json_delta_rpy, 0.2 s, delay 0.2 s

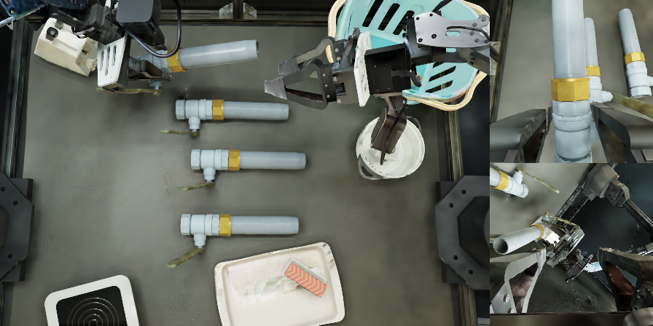R 196 -57 271, -5 89 -46, -63 33 70, 58. L 276 118 128, -6 -64 -76, -100 3 6, 38. Camera 15 -5 734, 15 -2 -99, 1 -100 2

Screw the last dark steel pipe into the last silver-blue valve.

{"right": {"position": {"x": -0.5, "y": 0.4, "z": 0.4}, "grip": 0.91}, "left": {"position": {"x": 15.8, "y": -15.5, "z": -18.7}, "rotation": {"roll": 4.0, "pitch": 0.7, "yaw": -0.7}, "grip": 0.00}}
